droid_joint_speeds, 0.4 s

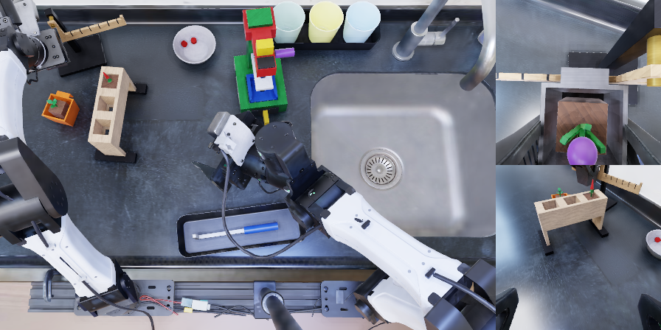R joints 42 78 44 6 -16 -10, 279 66 171, 43 77 -47, 87 -49 0, 94. L joints 20 117 99 -41 2 2, 490 417 118, 48 15 -87, 31 -95 1, 54. Camera 60 0 885, 24 0 -97, 1 -100 0

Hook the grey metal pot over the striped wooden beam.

[0.00, 0.00, 0.00, 0.00, 0.00, 0.00, 0.00, -0.01, 0.01, -0.03, 0.03, -0.03, -0.01, 0.86]
